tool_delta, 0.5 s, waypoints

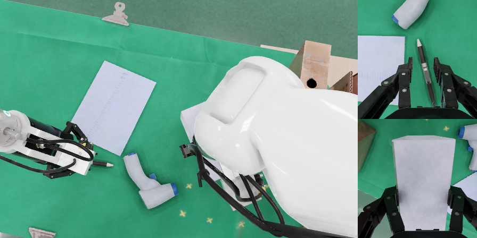R 62 680 170, 2 98 19, -93 9 -37, 63. L -205 827 164, 33 94 -2, -38 12 -92, 33. Camera 895, 0 95 30, 100 0 0

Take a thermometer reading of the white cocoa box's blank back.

R500500500500500500459 L592485530493486579523
